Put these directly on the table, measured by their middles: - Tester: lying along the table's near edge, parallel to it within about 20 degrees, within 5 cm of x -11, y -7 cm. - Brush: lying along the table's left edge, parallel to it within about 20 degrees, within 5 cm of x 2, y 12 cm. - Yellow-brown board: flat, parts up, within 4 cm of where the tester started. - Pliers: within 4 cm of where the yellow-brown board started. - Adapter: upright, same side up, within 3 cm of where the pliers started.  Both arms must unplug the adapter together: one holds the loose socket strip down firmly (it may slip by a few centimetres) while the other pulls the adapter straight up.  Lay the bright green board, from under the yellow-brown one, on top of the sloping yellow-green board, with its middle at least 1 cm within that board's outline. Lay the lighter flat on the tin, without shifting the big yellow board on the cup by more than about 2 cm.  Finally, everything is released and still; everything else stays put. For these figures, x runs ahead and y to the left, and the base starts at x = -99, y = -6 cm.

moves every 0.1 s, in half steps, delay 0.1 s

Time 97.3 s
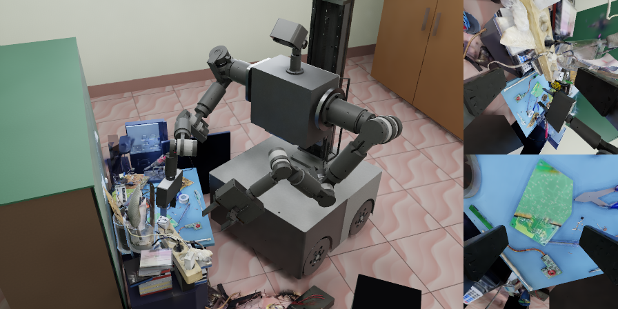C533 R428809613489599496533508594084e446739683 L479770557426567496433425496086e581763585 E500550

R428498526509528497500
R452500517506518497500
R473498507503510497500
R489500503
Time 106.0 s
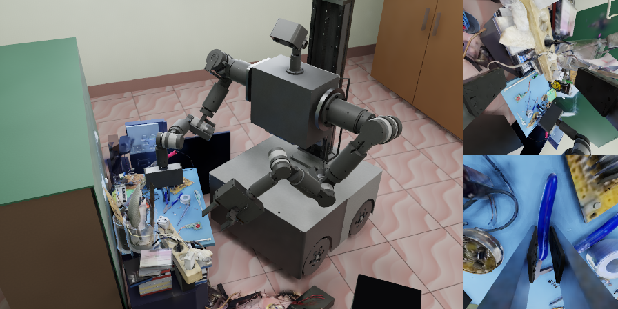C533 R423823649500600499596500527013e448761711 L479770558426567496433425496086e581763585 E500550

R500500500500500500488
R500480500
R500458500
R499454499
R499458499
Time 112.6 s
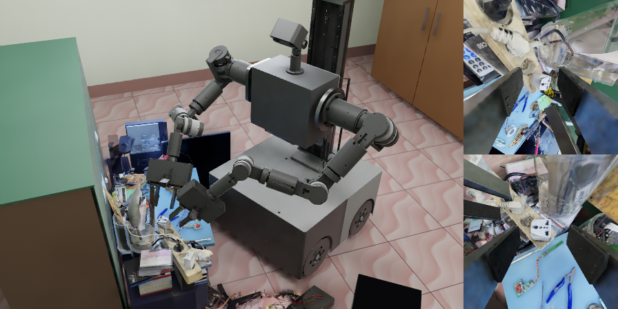C533 R434774578484574435403500524054e438740691 L446775563426567496433425496030e568742562 E500550

R502548476499506501500 L492528494500500500483
R500546475500504500500 L490536493
R499534479 L490532496
R500522486 L492526497
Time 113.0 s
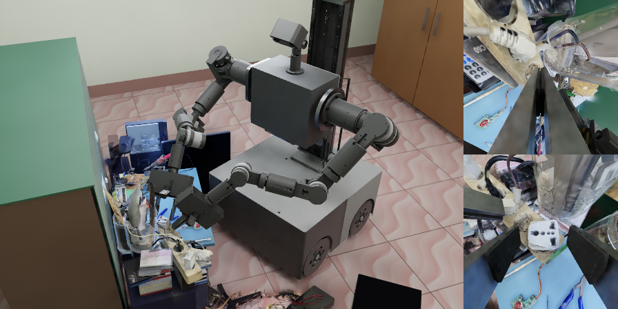C533 R434783573481574435404501528054e442742689 L444782562426567495433426496000e568742563 E500550

R497514491 L496522499
R497512494 L499520499e503498494
R500508494 L499516499e501498493
R500506497 L500512500
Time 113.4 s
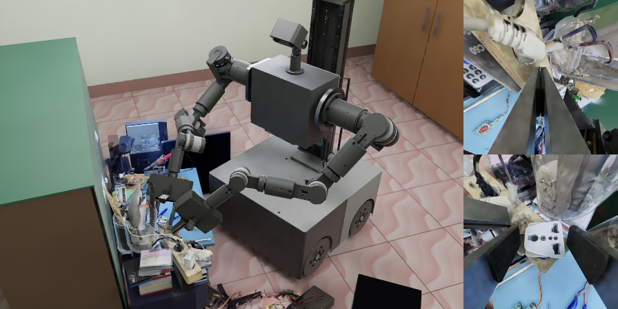C533 R433786571481574435404501529054e443742688 L443786562426567496433425497000e568743563 E500550

R501504499500500500460 L500512500
R500502500500500500460 L500512500
R500500500500500500464 L500510500
R500500500500500500464 L503512500
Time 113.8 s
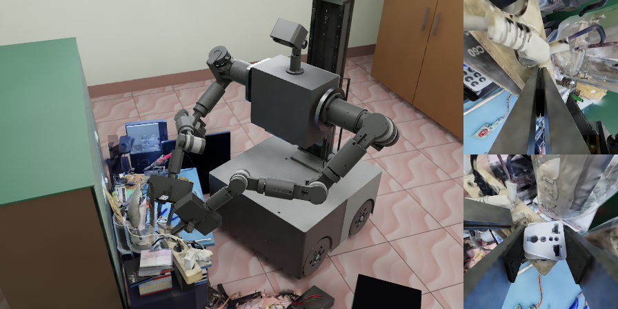C533 R433786571481574435404501529037e444742687 L443788561425566496434425497000e568743563 E500550

R500500500500500500464 L504512501
L506514500
R500494500 L506512500
R500486500 L503508500
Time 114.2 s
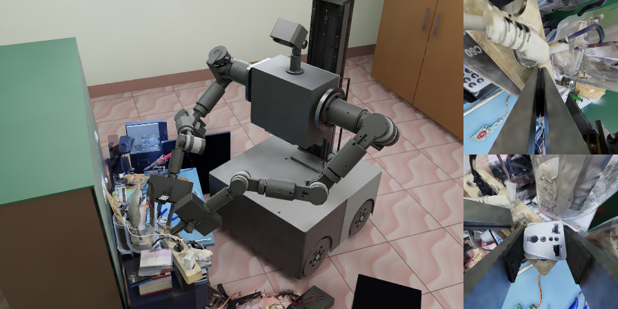C533 R433786571481574436404501529037e444742687 L442788562424565495435424497000e569744564 E500550

R500480500 L503508500
R501472499 L503506500
R500468497 L504508499
R500466497 L504508499
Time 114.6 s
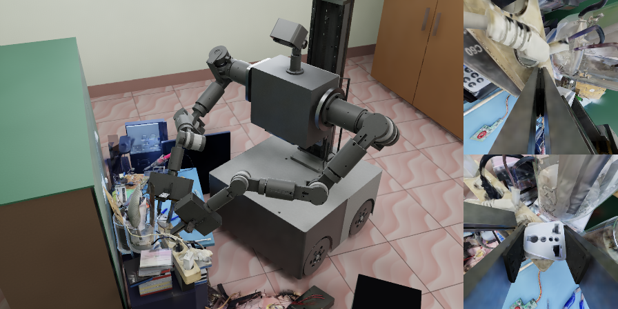C533 R433782571481574436404500528036e443740687 L442788562424565496436424497000e568744563 E500550

R500476500 L500488500
R500486500 L499468501
R500494500 L500478500 B501501506
L499494499 B501501507
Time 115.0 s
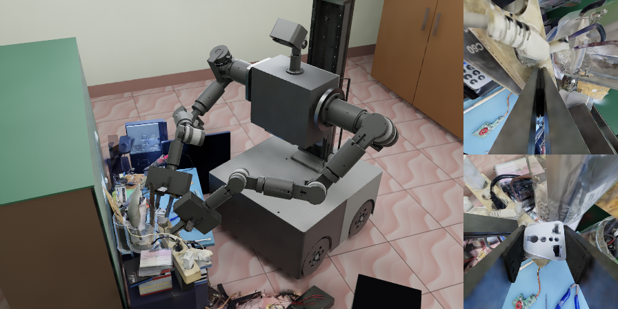C533 R432778572480574436404500529036e442738687 L442787562426567496433426497000e567743563 E500550

hold
hold
hold
hold
